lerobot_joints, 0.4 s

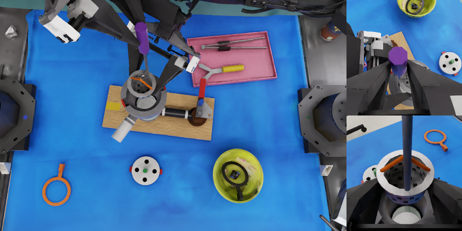R joints -25 26 -7 70 80 -105, 33 51 220, -80 46 -38, 50 87 -1, 45. L joints 25 -7 -2 -39 72 56, 56 51 363, -37 -62 -69, -87 49 3, 16. Camera -129 7 668, 21 -3 -98, 1 -100 3
{"right_j1.pos": -25.2, "right_j2.pos": 26.1, "right_j3.pos": -7.1, "right_j4.pos": 70.3, "right_j5.pos": 80.4, "right_j6.pos": -105.4, "right_grip.pos": 67, "left_j1.pos": 24.7, "left_j2.pos": -7.1, "left_j3.pos": -1.9, "left_j4.pos": -39.1, "left_j5.pos": 72.1, "left_j6.pos": 56.5, "left_grip.pos": 23}

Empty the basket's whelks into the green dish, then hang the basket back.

{"right_j1.pos": -25.2, "right_j2.pos": 26.1, "right_j3.pos": -7.1, "right_j4.pos": 70.4, "right_j5.pos": 80.4, "right_j6.pos": -105.4, "right_grip.pos": 0, "left_j1.pos": 22.7, "left_j2.pos": -9.4, "left_j3.pos": 0.5, "left_j4.pos": -38.3, "left_j5.pos": 71.0, "left_j6.pos": 54.9, "left_grip.pos": 0}
